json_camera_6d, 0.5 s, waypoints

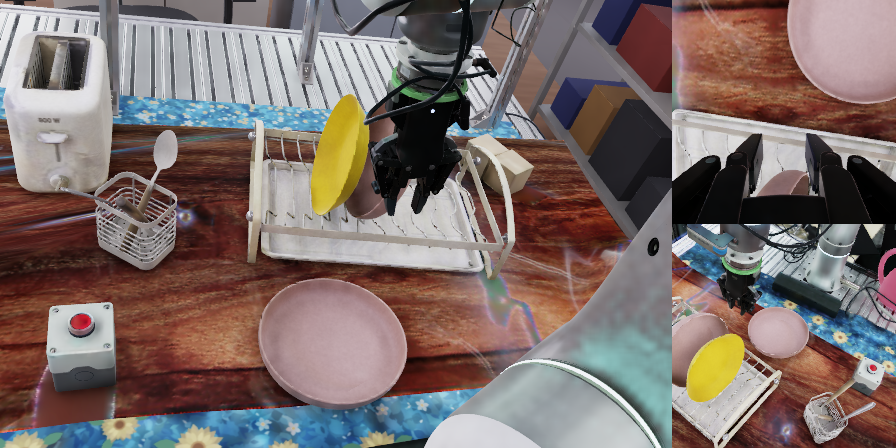R 94 -26 869, -9 75 66, -97 8 -22, 28. Camera 732, 20 -71 -68
{"arm": {"position": [0.094, -0.026, 0.869], "rotation": [0.217, 0.658, -0.721, -0.972, 0.078, -0.220], "gripper": 0.028}}

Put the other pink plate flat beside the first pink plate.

{"arm": {"position": [0.090, -0.187, 0.910], "rotation": [0.085, 0.691, -0.718, -0.901, 0.360, 0.240], "gripper": 0.028}}
